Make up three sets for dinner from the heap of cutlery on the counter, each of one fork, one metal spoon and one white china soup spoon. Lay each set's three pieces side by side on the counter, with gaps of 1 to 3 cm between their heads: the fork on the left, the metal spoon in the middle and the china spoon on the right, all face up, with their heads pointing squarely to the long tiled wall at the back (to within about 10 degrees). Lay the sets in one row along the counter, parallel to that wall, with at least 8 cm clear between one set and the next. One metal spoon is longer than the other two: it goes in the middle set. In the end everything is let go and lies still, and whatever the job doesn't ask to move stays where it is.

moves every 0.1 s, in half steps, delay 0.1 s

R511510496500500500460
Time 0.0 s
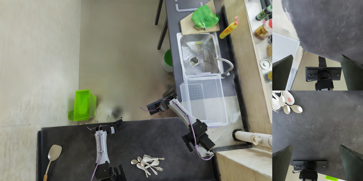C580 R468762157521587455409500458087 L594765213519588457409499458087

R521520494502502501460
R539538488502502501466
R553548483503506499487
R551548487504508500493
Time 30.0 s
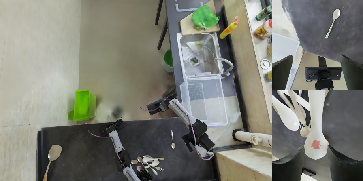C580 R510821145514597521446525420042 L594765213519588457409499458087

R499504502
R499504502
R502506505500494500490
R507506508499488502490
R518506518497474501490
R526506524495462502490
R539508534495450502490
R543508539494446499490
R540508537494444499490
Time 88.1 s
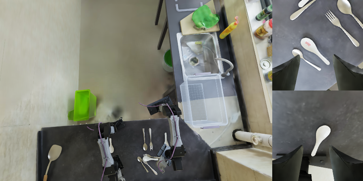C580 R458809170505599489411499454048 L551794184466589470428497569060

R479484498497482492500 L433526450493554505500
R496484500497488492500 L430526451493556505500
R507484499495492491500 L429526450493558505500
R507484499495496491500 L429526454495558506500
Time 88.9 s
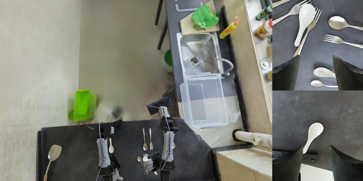C580 R454809170509599491416502446048 L534806171454589492472494596060

R503488495 L445518467492544507500
R502492496 L451514472494538508500
L459510475494532508500
L460512476494528508500
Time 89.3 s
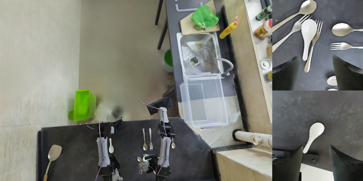C580 R454807170510599489416503446048 L527810166453588500492495600060

L464512483497524507500
L467510486498520508500
L469508490499516506500
L471508491499516506500
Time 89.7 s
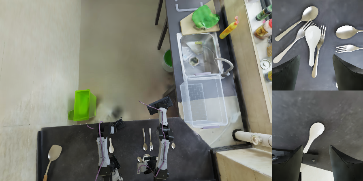C580 R454807170510599489416503446048 L524812164452588504502496600060

L469508490499516506500
L468510489499518506500
L473508491499514506500
L478506496499510506500
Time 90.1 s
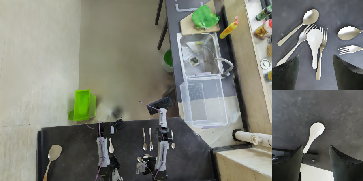C580 R454807170510599489416503446048 L522813162452588507507496600060

L481502498499506506500
L482500500499506506500
L482500500499506506500
L482500500499504506500
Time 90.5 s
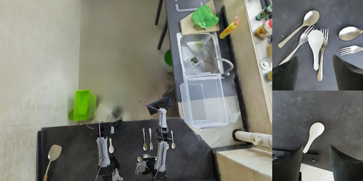C580 R454807170510599489416503446048 L522813162452587508510497599060

L485502499500504504500
L488502501
L494502499
hold
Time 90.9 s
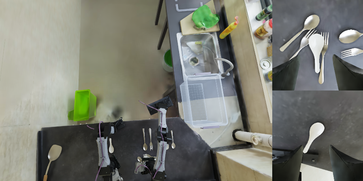C580 R454807170510599489416503446048 L520813162450586508511497599060

hold
hold
L502510501498498495500
L502520501494498488500
L504544506492496476500
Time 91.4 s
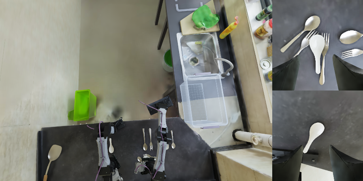C580 R454807170510599489416503446048 L519814161450586507512498599060

L508552515486492464500
L514544518485490462500
L520534519485488462500
L527528513492488471500
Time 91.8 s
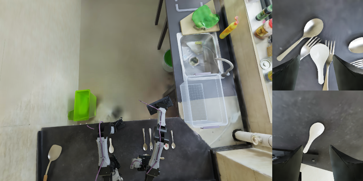C580 R454807170510599489416503446048 L517827161462592502514503599060

L530526512496488480500
L526518506497490488500
L522514506498492490500
L519508507499492493500
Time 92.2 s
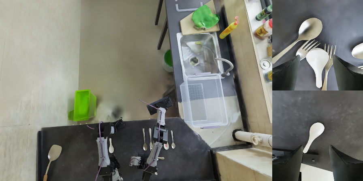C580 R454807170510599489416503446048 L518833162469595500512504599060

L517508511501492494500
L517506511501494494500
L515502510501494494500
L516502508501494494500
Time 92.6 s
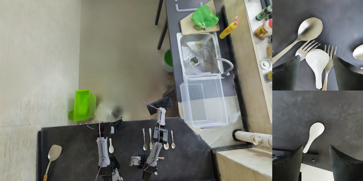C580 R454807170510599489416503446048 L518834162470595499512504599060

L516502508501494494500
L514502507501494494500
L514502507501494494500
L513500506500494496500
L509496504
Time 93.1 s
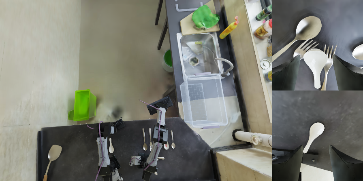C580 R454807170510599489416503446048 L519835163471596500511503599060

L505492503498498499460
L504492500498498499460
L503492499498500499460
L503494499499500502464
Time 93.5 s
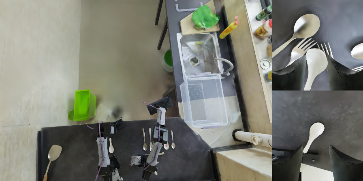C580 R454807170510599489416503446048 L520835163473596499509503600037

L501494498499500502463
L498494499499500502464
L498490499
L498486499
L498470499495500502490
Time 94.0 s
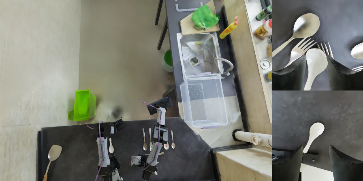C580 R454807170510599489416503446048 L520835163473596499509503599037

L496454498492500503490
L496434498494500504490
L499426497
L495434487499500502490
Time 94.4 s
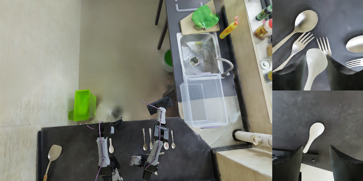C580 R454807170510599489416503446048 L521829165473596499509503599037

L492440476496500503490
L492462476
L493492481
L494508488
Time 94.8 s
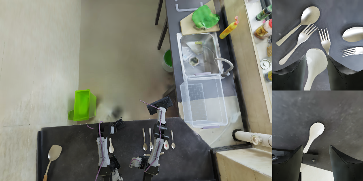C580 R454807170510599489416503446048 L520819164472596498509505599037

L494510488
L494510488
L494510488
L495512491
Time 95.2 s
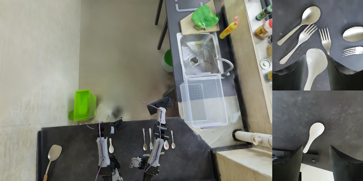C580 R454807170510599489416503446048 L520819163472596498509505599037

L497512496
L496508498
hold
hold
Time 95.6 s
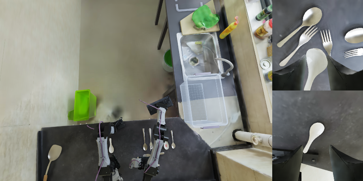C580 R454807170510599489416503446048 L520821162472596499509504599037

hold
hold
hold
R490500497496500498500 L499500502498494499490
R480500495495500497500 L498502504498490499490
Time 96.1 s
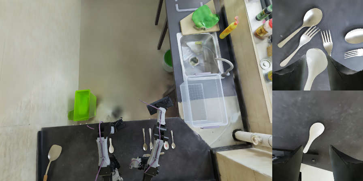C580 R454807170510599489416503446048 L519820162472596499509504599037

R464502492491500496500 L497504512496476498490
R456502490486498493500 L496504522497464496490
R461502490485496490500 L495498533496454494490
R472504498489492490500 L491480533492450494500
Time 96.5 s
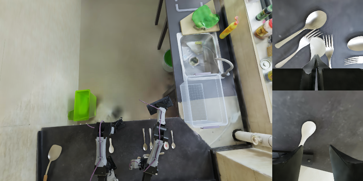C580 R446806168510598484414501449048 L519824162472596494498505600000

R492510503495492491500 L491476531490446493500
R500500500500500500500 L500500500500500500500
R500500500500500500500 L500500500500500500500
L498500495497506501500
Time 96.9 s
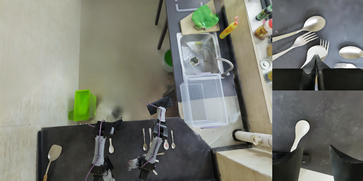C580 R443806167511598481414500449048 L516823164474596488482507598000

hold
hold
hold
L501490503496500500500
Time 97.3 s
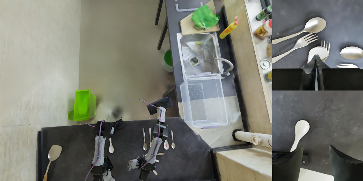C580 R443806167511598481414500449048 L515823163474596488483508598000

L504482506
L506458510493500501500
L509436513490502502500
L521428512489510504534
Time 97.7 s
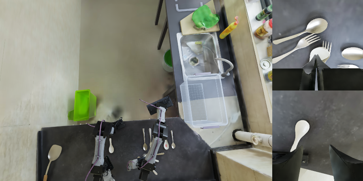C580 R443806167511598481414500449048 L515822163473595486483509598000

L531430509490518506534
L551456496495532506523
L563474484498542508500
L562482472497548507500
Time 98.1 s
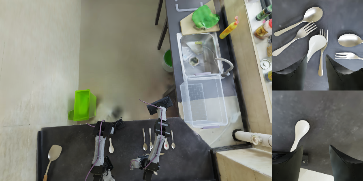C580 R443806167511598481414500449048 L521815166470595490490508599033

L551498469497550507500
L535512477499546506500
L528514483500542504500
L524506483497536505500
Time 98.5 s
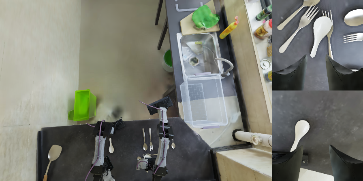C580 R443806167511598481414500449048 L531815162466594499511505599033

L522504482497530505500
L520504485498524504500
L518506486498522504500
L513504491498518504500
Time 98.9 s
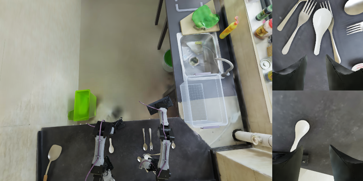C580 R443806167511598481414500449049 L534815161464593503522505597033

L513504491499516502500
L517504493499514502500
L518506491499514502500
L514506494499512502500
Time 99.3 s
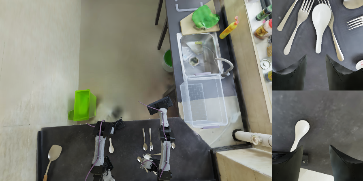C580 R443806167511598481414500449049 L536815160464593505528505596033

L507504495499508502500
L504504497
hold
L503504499
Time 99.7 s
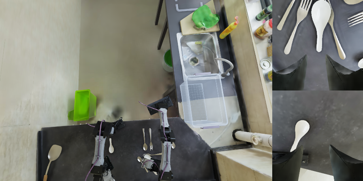C580 R443806167511598481414500449049 L537816159464593506531506595033

hold
hold
hold
hold
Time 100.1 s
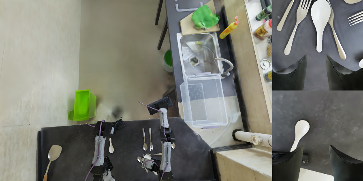C580 R443806167511598481414500449049 L537816159464593507532506595033

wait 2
L500510500501500494500
L499518502499500488500
L501542503499502475500
L504566511500502462500
L499570520502502459500
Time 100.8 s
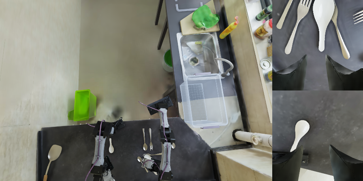C580 R443806167511598481414500449049 L538820157468595505533506594033

L498562521501500461500
L507548519502498472500
L513538515503496479500
L510532512503496486500
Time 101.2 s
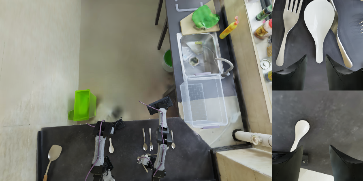C580 R443806167511598481414500449049 L537831158482598506536501593033

L505534513503496488500
L503532517506498492500
L500530518506498492500
L501526516505498494500
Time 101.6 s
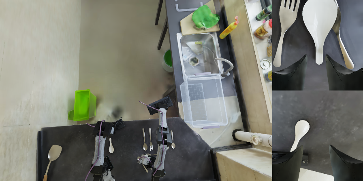C580 R443806167511598481414500449049 L538834158484599505535501594033

L500522518505498494500
L500520518505498494500
L499518515505498494500
L499516515505498494500
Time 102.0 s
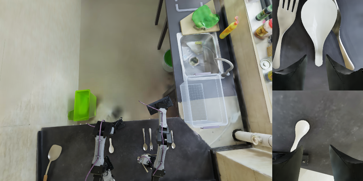C580 R443806167511598481414500449049 L538835158484599505535500594033

L499516515505498494500
L498514513505500494500
L497508507
L498504504501500498466
